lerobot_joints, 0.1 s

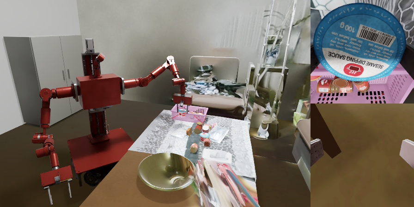R joints 113 -78 -86 -76 16 53 -8, 611 -405 -67, 74 0 -67, -1 -100 0, 94. L joints -101 28 132 -119 -97 61 35, 281 679 140, -12 13 -98, -76 -65 1, 80. Torso joints 280. Base. Head 74 42. Camera 1668 -375 847, -82 46 -34, 49 87 0
{"right_j1.pos": 113.1, "right_j2.pos": -77.8, "right_j3.pos": -85.6, "right_j4.pos": -76.5, "right_j5.pos": 16.1, "right_j6.pos": 53.2, "right_j7.pos": -8.3, "right_grip.pos": 100, "left_j1.pos": -101.2, "left_j2.pos": 28.1, "left_j3.pos": 132.1, "left_j4.pos": -119.2, "left_j5.pos": -97.3, "left_j6.pos": 61.1, "left_j7.pos": 35.0, "left_grip.pos": 86, "t1.pos": 280.1, "forward.pos": 0.0, "left.pos": 0.0, "turn_left.pos": 0.0, "pan.pos": 73.6, "tilt.pos": 42.0}

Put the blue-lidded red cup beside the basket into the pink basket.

{"right_j1.pos": 113.1, "right_j2.pos": -77.8, "right_j3.pos": -85.6, "right_j4.pos": -76.5, "right_j5.pos": 16.1, "right_j6.pos": 53.2, "right_j7.pos": -8.3, "right_grip.pos": 100, "left_j1.pos": -101.0, "left_j2.pos": 27.9, "left_j3.pos": 130.9, "left_j4.pos": -118.5, "left_j5.pos": -97.4, "left_j6.pos": 61.8, "left_j7.pos": 35.6, "left_grip.pos": 43, "t1.pos": 280.1, "forward.pos": 0.0, "left.pos": 0.0, "turn_left.pos": 0.0, "pan.pos": 73.6, "tilt.pos": 42.0}
